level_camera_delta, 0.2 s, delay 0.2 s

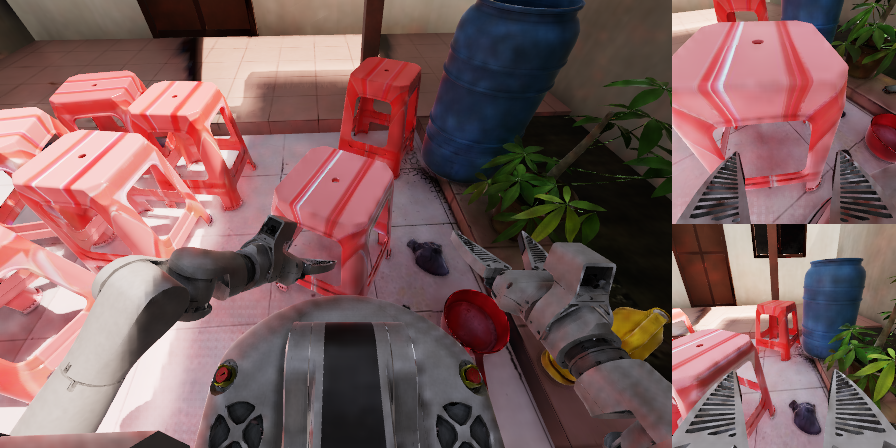R 292 413 309, 0 33 94, 100 2 -1, 119. L -60 569 374, 40 70 59, 85 -3 -53, 119. Base. Head 0 50. Camera 881, 0 77 64, 100 0 0

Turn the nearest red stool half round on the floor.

R500500500 L431508536500540500501 B500500500
